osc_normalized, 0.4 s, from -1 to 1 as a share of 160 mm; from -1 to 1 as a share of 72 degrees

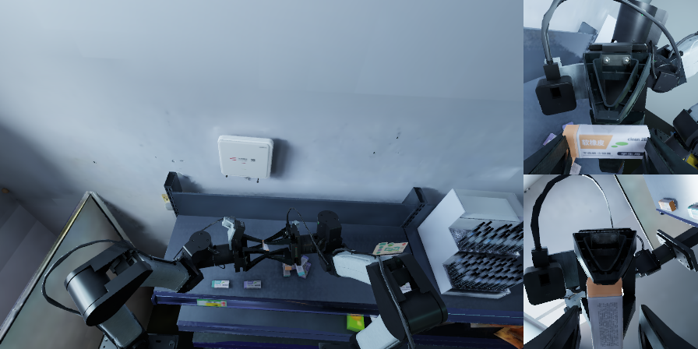R 244 -46 168, -14 99 -6, -52 -13 -85, 44. L 242 -28 168, 23 -97 -2, -83 -20 51, 52. Camera -110 -20 887, 67 1 -75, 4 -100 3

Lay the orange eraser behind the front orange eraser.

[0.123, -0.255, -0.003, -0.119, -0.040, 0.007, 0.09, -0.011, 0.276, 0.039, 0.043, 0.016, 0.008, 0.16]
